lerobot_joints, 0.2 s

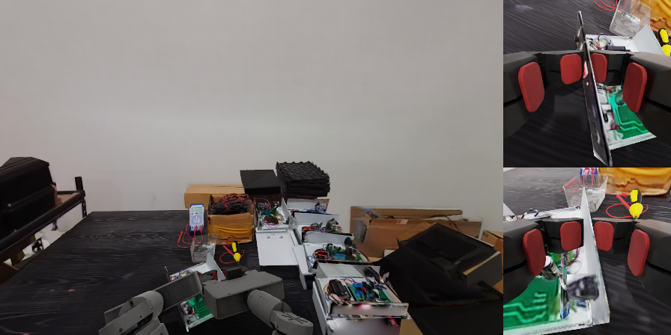R joints 150 -106 10 60 2 -51 -111, 782 113 34, 79 41 -46, 43 -90 -7, 2. L joints -117 -102 158 -106 33 114 -81, 705 231 42, 77 15 -62, 35 -91 21, 2. Torso joints 396. Base. Camera 116 1 606, 96 1 -28, 2 -100 3
{"right_j1.pos": 149.5, "right_j2.pos": -106.4, "right_j3.pos": 10.3, "right_j4.pos": 59.7, "right_j5.pos": 1.6, "right_j6.pos": -51.3, "right_j7.pos": -110.7, "right_grip.pos": 2, "left_j1.pos": -117.5, "left_j2.pos": -102.2, "left_j3.pos": 158.0, "left_j4.pos": -106.3, "left_j5.pos": 32.9, "left_j6.pos": 113.7, "left_j7.pos": -81.4, "left_grip.pos": 2, "t1.pos": 396.3, "forward.pos": 0.0, "left.pos": 0.0, "turn_left.pos": 0.0}

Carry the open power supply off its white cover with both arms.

{"right_j1.pos": 149.3, "right_j2.pos": -106.6, "right_j3.pos": 10.1, "right_j4.pos": 59.1, "right_j5.pos": 1.2, "right_j6.pos": -50.9, "right_j7.pos": -110.4, "right_grip.pos": 0, "left_j1.pos": -116.0, "left_j2.pos": -103.0, "left_j3.pos": 157.0, "left_j4.pos": -106.3, "left_j5.pos": 34.8, "left_j6.pos": 112.8, "left_j7.pos": -79.7, "left_grip.pos": 1, "t1.pos": 396.3, "forward.pos": 0.0, "left.pos": 0.0, "turn_left.pos": 0.0}
